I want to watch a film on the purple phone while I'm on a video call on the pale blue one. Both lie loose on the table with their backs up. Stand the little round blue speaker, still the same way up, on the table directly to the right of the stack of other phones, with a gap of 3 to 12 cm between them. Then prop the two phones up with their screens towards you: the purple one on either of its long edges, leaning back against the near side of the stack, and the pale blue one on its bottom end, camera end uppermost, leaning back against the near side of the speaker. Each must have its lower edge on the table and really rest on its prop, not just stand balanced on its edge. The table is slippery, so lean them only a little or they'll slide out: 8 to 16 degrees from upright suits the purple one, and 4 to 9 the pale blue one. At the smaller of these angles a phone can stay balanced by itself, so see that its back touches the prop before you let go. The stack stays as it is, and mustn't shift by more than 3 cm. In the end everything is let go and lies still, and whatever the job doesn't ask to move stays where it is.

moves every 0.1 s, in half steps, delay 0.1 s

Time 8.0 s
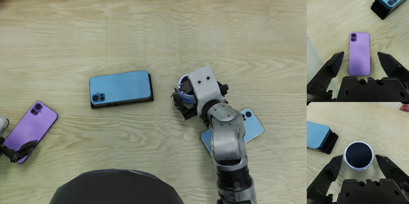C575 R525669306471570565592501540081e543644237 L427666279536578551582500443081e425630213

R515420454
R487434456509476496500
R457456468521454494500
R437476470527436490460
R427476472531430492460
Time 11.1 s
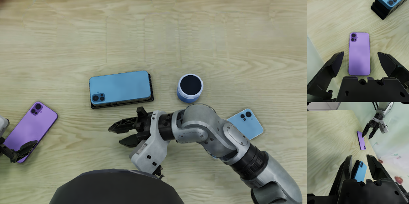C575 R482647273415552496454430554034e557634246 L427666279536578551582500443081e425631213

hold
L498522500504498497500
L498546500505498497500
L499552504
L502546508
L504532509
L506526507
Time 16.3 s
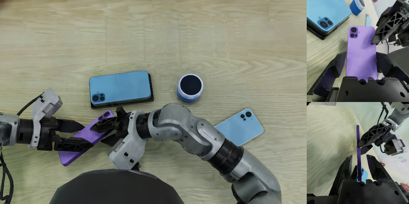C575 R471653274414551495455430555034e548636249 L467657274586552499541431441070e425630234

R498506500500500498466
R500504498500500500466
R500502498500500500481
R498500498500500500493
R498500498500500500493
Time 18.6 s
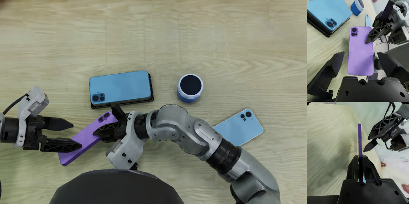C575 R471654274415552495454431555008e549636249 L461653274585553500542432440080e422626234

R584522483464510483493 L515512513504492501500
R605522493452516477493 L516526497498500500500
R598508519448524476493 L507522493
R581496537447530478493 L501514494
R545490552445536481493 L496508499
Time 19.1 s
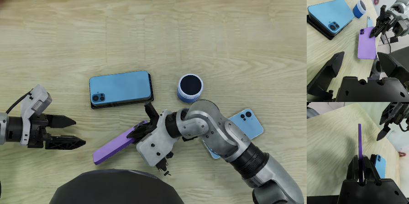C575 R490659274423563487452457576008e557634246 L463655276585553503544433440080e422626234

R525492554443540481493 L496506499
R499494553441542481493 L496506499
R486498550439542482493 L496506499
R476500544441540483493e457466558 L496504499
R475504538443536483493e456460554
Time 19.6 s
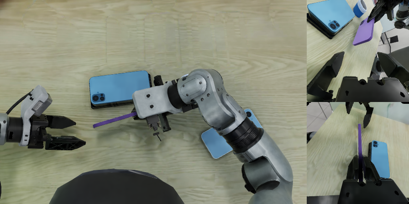C575 R490655286427566482473496596008e551629256 L463655276585553503544433440080e422626233

R484522530458526486493
R491540526472520491493
R504534518486510493493
R504516511495504497493
R505502505
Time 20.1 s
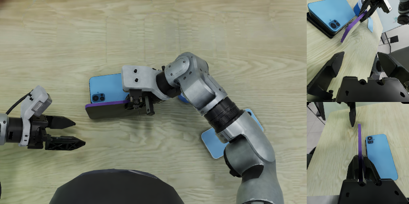C575 R486660292428566478490521597008e543625263 L462656276585553503544433441080e422626233

R504500501
hold
hold
hold
hold
hold
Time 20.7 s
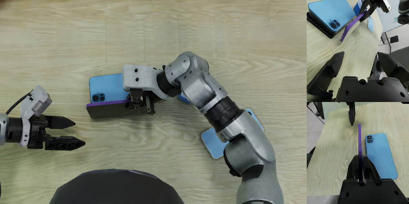C575 R487660292428566478490521597008e543625263 L462656276585553503544433441080e422626233

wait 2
R502508510500498500493
R504516518500496498493
R504522520502496498493
R506524517502494498493
R505518513
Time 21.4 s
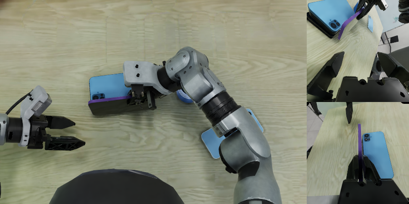C575 R487662295429567477488520597008e541624265 L462656275585553503544433441080e422626233

R502514512
R501510504
R500506500
hold
hold
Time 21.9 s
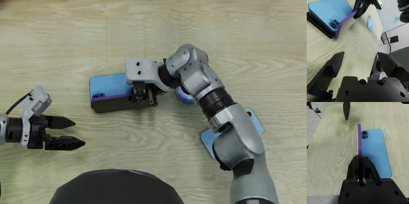C575 R488664297430567477487520597008e538623266 L462656275585553503544433441080e422626233

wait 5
R498502500
R498504500
hold
hold
hold
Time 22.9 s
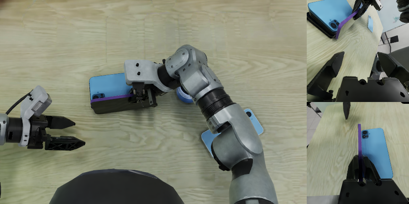C575 R488665297430567476486520597008e537623266 L462656275585553503544433441080e422626233

hold
hold
R500502500
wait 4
R500502500
R500504500
R500504500
hold
R502504498
R502504498
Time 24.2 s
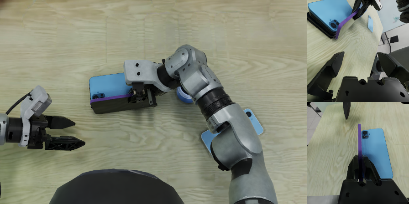C575 R487665297430567476486520597008e537623266 L462656276585553503544433441080e422626233

hold
R502504498
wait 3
R502502500498502500517
R502502500498502500517
R502500500498500500513
R500496502
R498496502
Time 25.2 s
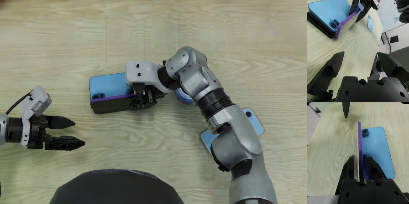C575 R488666297430567476487521597023e537623265 L462656276585553503544433441080e422626233

R498496502
R498496502
R507488505
R516480507
R531464512
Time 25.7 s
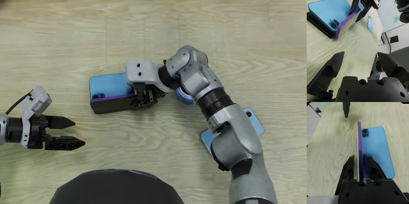C575 R489665297430567476486521597024e539623265 L462656276585553503544433441080e422626233

R542450516
R569460508523496491500
R591476498545492483500
R609486476554480475540e622482447
R613486463551472471540e612464440
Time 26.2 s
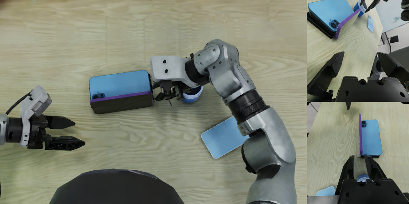C575 R506659299436576486486507599031e552620262 L462656276585553503544433441080e422626233

R616492448535470472540
R612502440522472477524
R617502441510474480512
R621496443504474479500
R617498443494472481500
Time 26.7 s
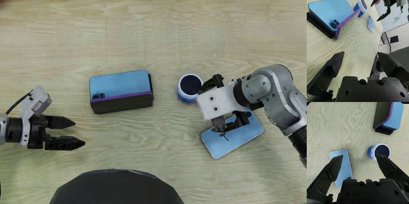C575 R534659287457590492467493594081e571612248 L462656276585553503544433441080e422626233

R614500448489474484500
R568524466492484491500e508484490
R531548479497494495500e502498498
R508542488
R509524494
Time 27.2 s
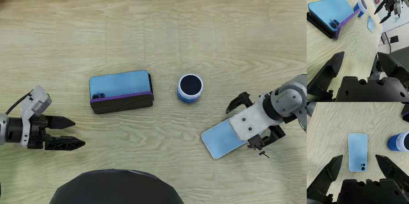C575 R549663279466592482453500588081e575608244 L462656276585553503544433441080e422626233

R510506498
R508502500
R508502500
R508502500
R508502500
R506500499
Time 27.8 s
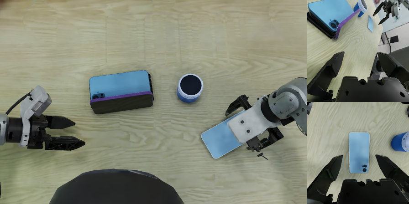C575 R550665278467593481453501588081e575608244 L462656276585553503544433441080e422626233

hold
hold
hold
hold
R494524501
R488548500
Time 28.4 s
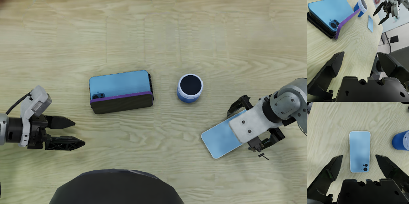C575 R550665278467593482454501589081e575609244 L462656276585553503544433441080e422626233

R489556498
R495552495499500496500
R497538495
R497530495
R499520494
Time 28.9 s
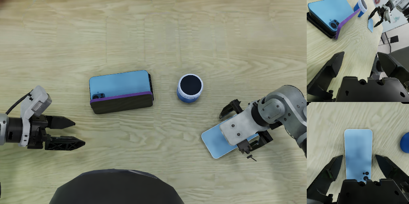C575 R548675278468593483454500589081e573613245 L462656276585553503544433441080e422626233

R499512494
R499506494
R497504495
R497504496
R497504496
R499504496
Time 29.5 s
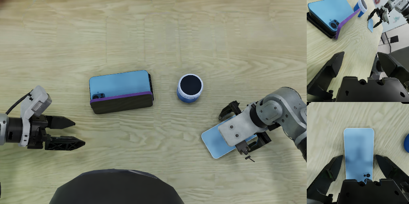C575 R548676278468593483454501589081e572614245 L462656276585553503544433441080e422626233

hold
hold
R500502498500500500473
R500502498500500500473
R500502498500500500484
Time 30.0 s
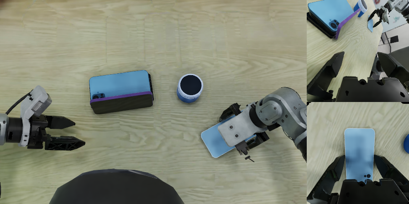C575 R547676278468593483454500589070e572614245 L462656276585553503544433441080e422626233

R500500498498500500485
R500500498498500500485
hold
R500484500 L529496512520506508460
R500466502500502500490 L556492523538510515460
R507454525502520502490 L584486534555516521466
R509448553505536505490 L591482536562516526486
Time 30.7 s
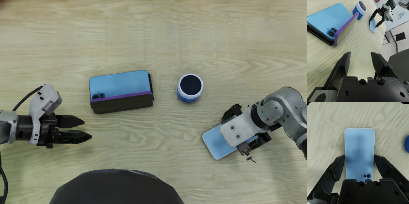C575 R548674277469593482455503589069e573613245 L469655278582557508545444430043e424628235

R518448578507554505490 L597484537568516531495
R525448591509566504490 L597488533566516533500
R522446589507572505490 L596490531566518535500
R518442586506574507490 L593494528564520536500
R505440583502572510490 L593496526563522536500
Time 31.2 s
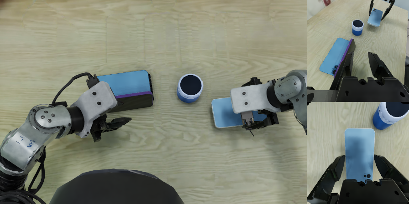C575 R553665292464593498495500600069e572610248 L490650287571564529541496409034e434634246

R492444581498572513490 L591496524563522536500
R471458577491570514490 L588498521564522534500e548476564
R456472574485570517490 L583500518566522533500e548472555
R447486558478568513490 L582506512565524530500
R449496539471568506490 L580508510567522529500
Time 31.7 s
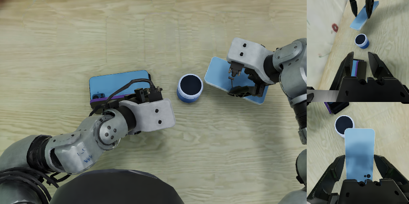C575 R546658308459591511544509589069e565610257 L509648293561561550520549415034e445631259

R458496515467566499490 L573512508571522526500
R467492499468564492490 L572510502572522522500
R482488489473552489490 L564510493571524518500
R485486487479540488490 L562504483570526514500
R495486495488522492490 L551500481559524510500
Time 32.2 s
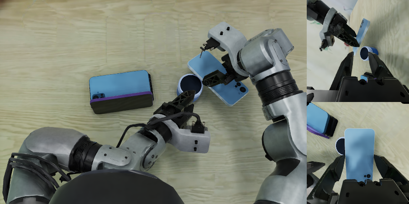C575 R537659309466594506578524558069e554609266 L524651293561542567496586449034e456629265

R496486501497510496490 L543496481548522506500
R499486506 L527492490531514502500
R496486509 L517490494516508499500
R496486509 L509488496507504496500
R498488509 L509486496505504497500
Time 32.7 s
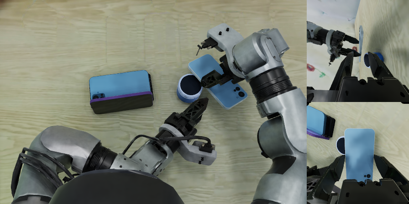C575 R537659308470595504583524551069e552608267 L530652291566530569488595471034e460629265

R498488509 L509486496505504497500
R497490507 L511488496505504497500
R497494505 L507490496
L506492499
L502496500
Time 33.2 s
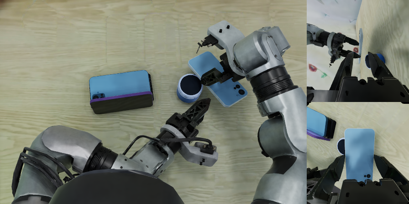C575 R537657309470595506583524551069e552608267 L531651291567527569488596473034e461629265

hold
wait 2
L515506515
L532514528500502498500
L536518537
L532518538
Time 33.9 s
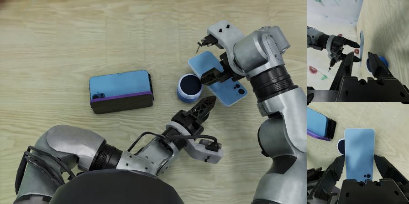C575 R537657309469595506583523551069e552607267 L534652293569526568489596475034e463629265

L525516532
L518514527
L508510519
L502506510
L499504504496498501466
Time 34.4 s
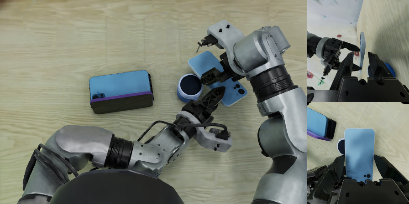C575 R537657309469595506583524551069e552607267 L539654298569525568489596475034e467628265

L498502502496498501466
L498502502496498501480
L499500504498498500493
L498500502498498500493
L498500502498498500493
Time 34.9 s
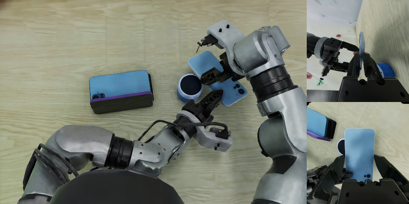C575 R537657309469595506583523551069e552607267 L539654298569526568489596474007e467628265

hold
hold
hold
hold
R502500498498500500514
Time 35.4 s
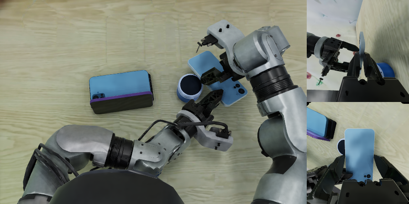C575 R537657309470595506583523551069e552607267 L539654298568527568489596473007e467628266

R500500498500500500513
R502500500500498500510
R504502501 L504496499
R506504499 L504496499
R504504499 L502496500
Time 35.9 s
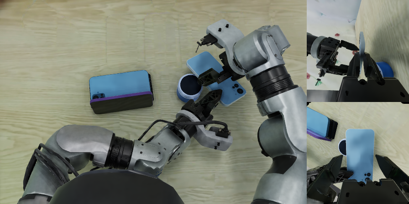C575 R536657309469595506582524552081e552607267 L539655299568528568488595472007e467628266

hold
R506492499
R507480496
R513458495
R513444495
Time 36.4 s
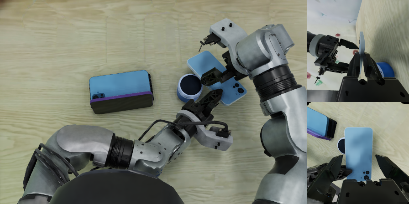C575 R538655309469595506582524552081e553606267 L539654299568527568489596473007e466628266

R525434511508502498500 L492504491507512505493
R531434524514506497500 L482508483512522508493
R528438519510508498500 L459482459493530506493
R522444506504508497500 L445456440469534500493
R514468497 L442430424447530490493
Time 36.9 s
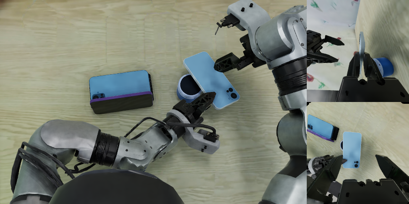C575 R543640312470594513584520551081e555598267 L533653296574529560482595476007e459625267

R507488496e500474498 L454420415436524485493
Re500480498 L463420418431518481493
L464426426431514481493
R500506498 L472444442430510480493
L479456457430506480493
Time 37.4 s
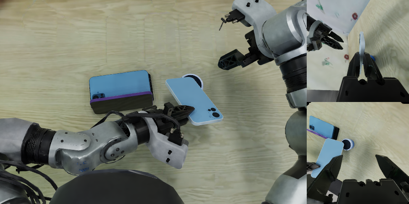C575 R544638311471595512585519550081e556593266 L521638283583543535485577438007e438614265

L490468482430502478493
L495476503430498476493
L501488524431496473493
Re498488500 L503494536433494471493
Re498486500 L508506547432494469493e520546498
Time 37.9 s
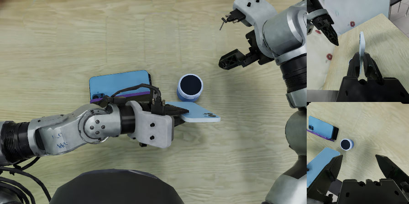C575 R544638312471595513585519549081e556593266 L518635282590541514495541409007e434615261

L508514551434496469493e529550502
L509530555439496470493
L505542556443496471493
L503548546457496478493
L498546539472498485493
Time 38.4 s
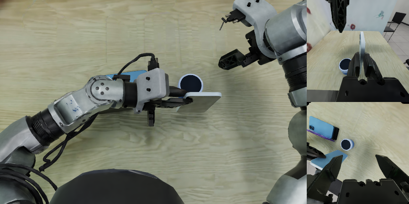C575 R544638311471595513585519549081e556592266 L522643292596527501502497400007e441625261

L494526522488500490493
L495510507495500495493
L496496501
L500492498
L499492496497502495493
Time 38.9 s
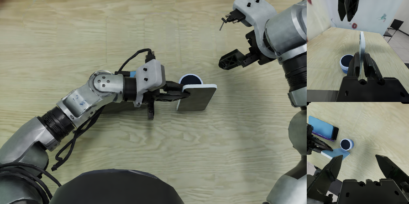C575 R544638312472595513585519549081e556592266 L521648296597524501503490401007e445628261

L499492496497502495493
L502492498
L500494500
hold
hold
hold
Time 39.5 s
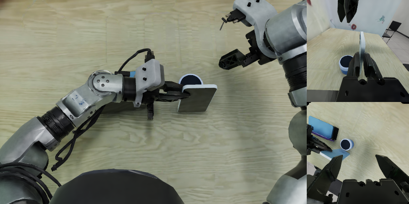C575 R544638312472595513585519549081e556592266 L521648296598522500502489401007e445629261

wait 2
L499508504
L498518511
L499522515
L497524513
L496520511
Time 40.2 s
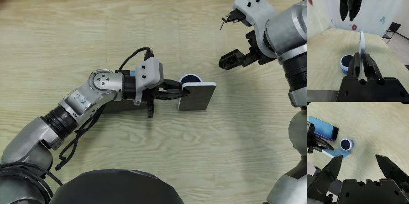C575 R544638312472595513585519549081e556592266 L521649297598520500503487401007e447629262

L498516509
L501510504
L500510502
L498510500
L500510500
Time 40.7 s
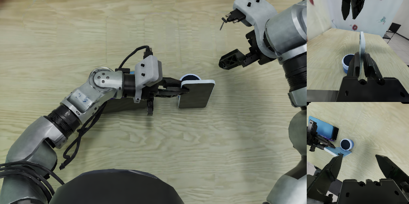C575 R544638312472595513585519549081e556592266 L521650299598519500502488401007e448630262

L500510498
L500510498501500506493
L500508498
L498508498
L498508498
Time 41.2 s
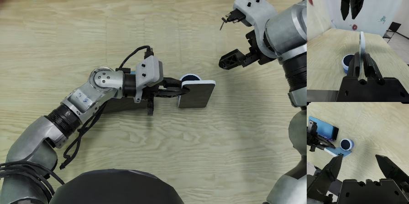C575 R544638312472595513585519549081e556592266 L521650299598520500502489401007e448630262

L498508498
L498508498
L498506498
L498506498
L498506500
L498504500
L498504500
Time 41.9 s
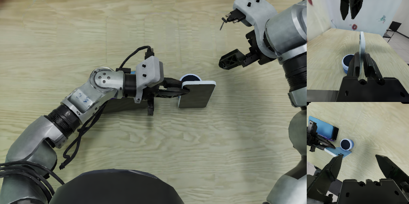C575 R544638312472595513585519549081e556592266 L521650298598520499502489401007e448630262

L498504500
L498504500
hold
L498502502
L499502506
L499502506
L499502504
L499502504
L499502504
L499502504
L499502504
L499502504
L499502504
L499500504
L499498506
L499498506
L499498506
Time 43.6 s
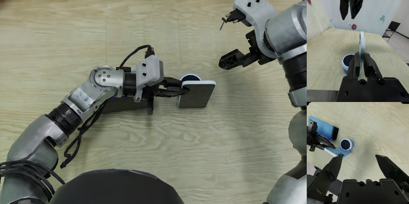C575 R544638312472595513585519549081e556592266 L521650299598520498500489401007e449629263

L499498504
L499498504
L499498504
L497500507
L497500507
L499500506
L499496504
L499494506
L499494506
L497494507
L497494507
L499494506
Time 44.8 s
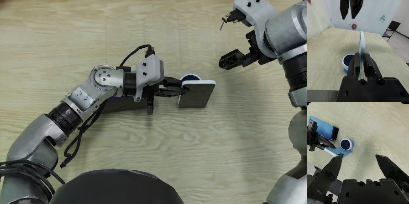C575 R544638312472595513585519549081e556592266 L521650299598521498500489401007e449629263

L499494506
L499494506
L499494506
L499496504
L499496504
L500496502
